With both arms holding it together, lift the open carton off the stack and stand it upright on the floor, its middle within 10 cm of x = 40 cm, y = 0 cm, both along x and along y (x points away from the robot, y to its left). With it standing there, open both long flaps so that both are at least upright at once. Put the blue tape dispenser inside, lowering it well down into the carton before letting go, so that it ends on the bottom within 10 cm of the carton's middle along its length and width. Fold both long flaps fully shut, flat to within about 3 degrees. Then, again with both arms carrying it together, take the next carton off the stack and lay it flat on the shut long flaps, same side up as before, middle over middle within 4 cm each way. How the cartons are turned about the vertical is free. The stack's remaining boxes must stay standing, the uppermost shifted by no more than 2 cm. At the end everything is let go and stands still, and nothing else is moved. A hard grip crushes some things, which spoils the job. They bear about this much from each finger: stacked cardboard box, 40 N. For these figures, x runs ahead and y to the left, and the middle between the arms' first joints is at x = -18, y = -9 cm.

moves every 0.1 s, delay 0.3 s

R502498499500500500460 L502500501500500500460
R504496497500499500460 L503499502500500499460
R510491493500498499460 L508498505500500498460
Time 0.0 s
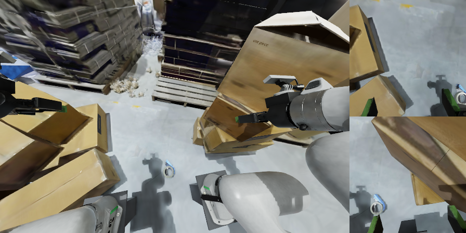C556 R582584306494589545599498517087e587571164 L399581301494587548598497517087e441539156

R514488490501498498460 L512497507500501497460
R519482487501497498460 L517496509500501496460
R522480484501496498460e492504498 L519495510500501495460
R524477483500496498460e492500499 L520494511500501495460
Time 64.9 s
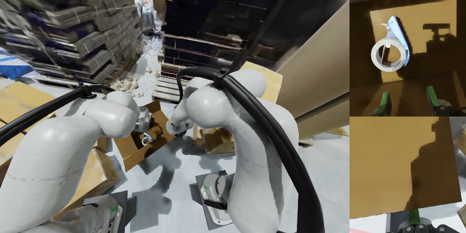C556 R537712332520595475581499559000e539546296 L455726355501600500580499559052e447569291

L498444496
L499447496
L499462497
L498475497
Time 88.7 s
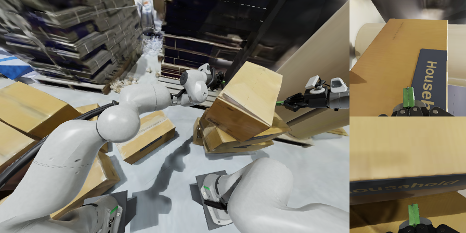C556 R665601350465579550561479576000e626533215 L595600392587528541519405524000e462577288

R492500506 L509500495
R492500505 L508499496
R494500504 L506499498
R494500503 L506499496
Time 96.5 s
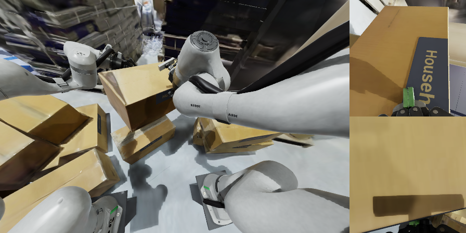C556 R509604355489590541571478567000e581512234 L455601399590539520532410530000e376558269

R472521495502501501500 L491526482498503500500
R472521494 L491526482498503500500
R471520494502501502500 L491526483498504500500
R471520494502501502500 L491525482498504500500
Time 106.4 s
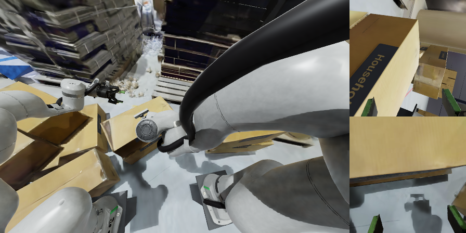C556 R480654322494591542576477560087e558516260 L414653390592538512534410528088e371580272

hold
hold
hold
hold
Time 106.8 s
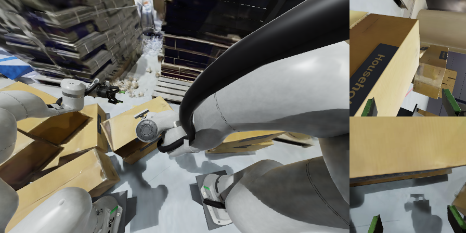C556 R480654321494591542576477560087e558516260 L414653390592538512534410528088e371580272

hold
hold
hold
hold
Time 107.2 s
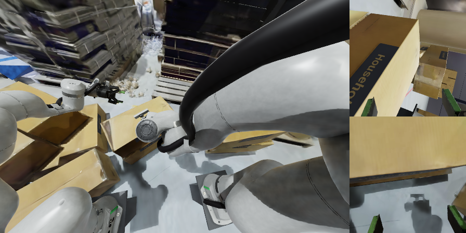C556 R480654321494591542576477560087e558516260 L414653390592538512534410528088e371580273

hold
hold
hold
hold
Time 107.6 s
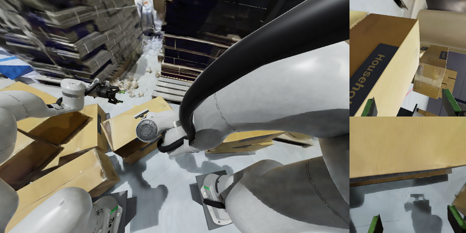C556 R480654321494591542576477560087e558516260 L414653390592538512534410528088e371580273

done
